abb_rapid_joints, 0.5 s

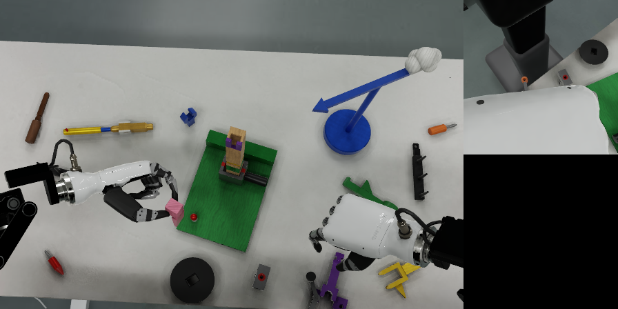R joints 60 -64 36 116 -92 37 18, 270 -138 195, -49 35 -80, 62 79 -4, 32, tips -42 128 184, -42 178 195, -48 131 147, -67 136 137, -87 143 129. L joints -32 42 -49 -79 65 -37 -14, 343 119 156, -47 -86 -19, 88 -44 -16, 19, tips 18 113 195, 17 169 199, 28 130 154, 49 134 148, 71 139 144. Camera 195 9 956, 30 2 -96, 6 -100 0
T_ROB_R: MoveAbsJ [60.0,-63.6,36.1,116.3,-91.6,36.7,18.5], vmax, fine, tool0;
T_ROB_R: g_MoveTo 31.7;
T_ROB_R: Set_thumb [-42.1,128.0,184.2];
T_ROB_R: Set_index [-41.9,178.2,195.4];
T_ROB_R: Set_middle [-47.6,131.2,147.2];
T_ROB_R: Set_ring [-67.4,135.6,137.1];
T_ROB_R: Set_little [-87.3,143.1,129.5];
T_ROB_L: MoveAbsJ [-31.5,41.7,-48.7,-79.0,65.1,-37.0,-14.0], vmax, fine, tool0;
T_ROB_L: g_MoveTo 19.2;
T_ROB_L: Set_thumb [17.9,113.5,195.5];
T_ROB_L: Set_index [16.6,169.1,199.1];
T_ROB_L: Set_middle [27.6,129.6,153.9];
T_ROB_L: Set_ring [49.1,133.6,148.4];
T_ROB_L: Set_little [70.7,138.8,144.4];

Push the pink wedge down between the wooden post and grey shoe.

T_ROB_R: MoveAbsJ [59.7,-87.3,38.7,115.1,-96.0,38.4,28.7], vmax, fine, tool0;
T_ROB_R: g_MoveTo 39.3;
T_ROB_R: Set_thumb [-42.1,128.4,184.0];
T_ROB_R: Set_index [-42.0,177.7,195.4];
T_ROB_L: MoveAbsJ [-38.5,22.1,-46.4,-58.3,73.6,-24.3,-18.6], vmax, fine, tool0;
T_ROB_L: g_MoveTo 0.0;
